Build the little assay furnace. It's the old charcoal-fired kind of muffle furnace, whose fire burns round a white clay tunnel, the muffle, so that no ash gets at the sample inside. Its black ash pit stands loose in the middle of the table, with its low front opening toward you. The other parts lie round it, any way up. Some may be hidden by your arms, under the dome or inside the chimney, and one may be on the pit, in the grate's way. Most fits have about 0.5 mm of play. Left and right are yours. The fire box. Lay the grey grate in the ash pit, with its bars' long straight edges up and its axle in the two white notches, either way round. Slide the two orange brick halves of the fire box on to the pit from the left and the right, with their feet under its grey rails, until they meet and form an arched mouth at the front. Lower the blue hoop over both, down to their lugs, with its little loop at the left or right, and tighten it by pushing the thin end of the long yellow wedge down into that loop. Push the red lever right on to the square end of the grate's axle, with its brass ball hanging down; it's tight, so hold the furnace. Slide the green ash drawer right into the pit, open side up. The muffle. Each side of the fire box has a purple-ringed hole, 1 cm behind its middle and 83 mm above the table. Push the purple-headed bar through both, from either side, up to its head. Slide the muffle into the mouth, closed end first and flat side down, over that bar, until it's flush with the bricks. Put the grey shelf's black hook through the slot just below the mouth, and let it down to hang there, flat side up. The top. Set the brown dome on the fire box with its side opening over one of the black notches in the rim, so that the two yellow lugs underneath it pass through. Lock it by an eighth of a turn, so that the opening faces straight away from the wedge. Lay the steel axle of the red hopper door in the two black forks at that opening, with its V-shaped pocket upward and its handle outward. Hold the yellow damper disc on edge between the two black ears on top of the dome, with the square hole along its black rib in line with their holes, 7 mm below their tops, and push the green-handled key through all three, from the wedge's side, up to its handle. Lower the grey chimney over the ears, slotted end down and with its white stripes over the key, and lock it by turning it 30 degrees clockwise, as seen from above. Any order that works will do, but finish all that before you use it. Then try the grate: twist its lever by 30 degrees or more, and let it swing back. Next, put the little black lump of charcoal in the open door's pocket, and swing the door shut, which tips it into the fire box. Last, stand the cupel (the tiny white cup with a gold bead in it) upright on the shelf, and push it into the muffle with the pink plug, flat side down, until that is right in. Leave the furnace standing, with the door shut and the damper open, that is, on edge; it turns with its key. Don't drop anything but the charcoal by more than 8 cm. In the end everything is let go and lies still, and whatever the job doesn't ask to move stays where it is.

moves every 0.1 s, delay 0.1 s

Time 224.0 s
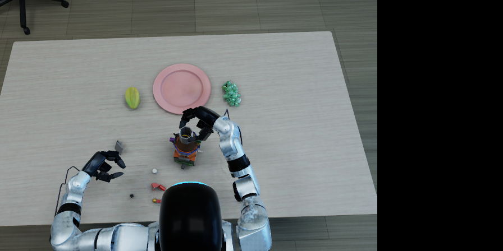C567 R495716335417525450448501585042e541710289 L440733308587547483517503598013e420693254

R500500500500503500490
R500500500500507500490
R500500500500509500490
R501500500500510499490
R501500499500510499490
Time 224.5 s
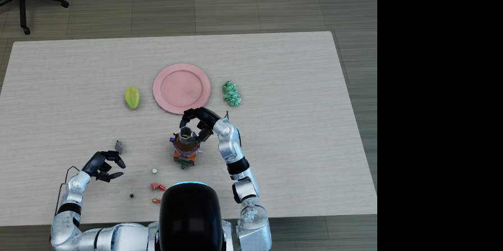C567 R495716335413524457456500590042e541712287 L440733308587547483517503598013e420693254

R500500499501510499490
R500500500501510499490
R500500500501510499490
R500500500500510499490
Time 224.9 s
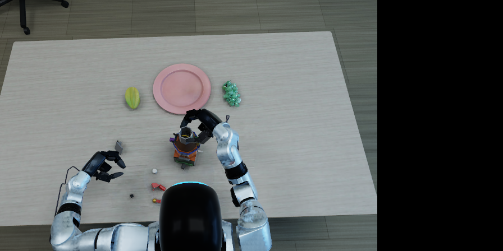C567 R495716335409524467466500594042e540714285 L440733308587547483517503598013e420693254

R500500500500510499490
R500500500500510499490
R501501500500510499490
R501501500501510498490
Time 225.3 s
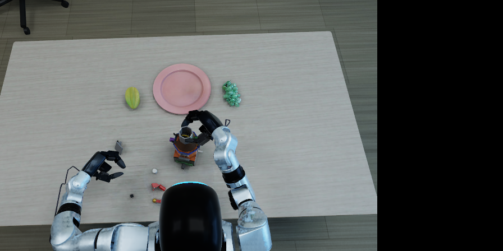C567 R495715335405524478478500597042e538715284 L440733308587547483517503598013e420693254

R501501500501510498490
R500500499501510498490
R500500499500510499490
R500501499500510499490
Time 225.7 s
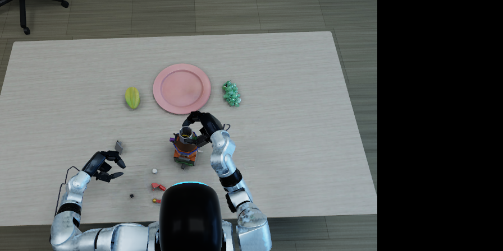C567 R495715335403524490490500600042e536716282 L440733308587547483517503598013e420693254

R501501500500510499490
R501501500501506499490
R501501500501503498490
hold
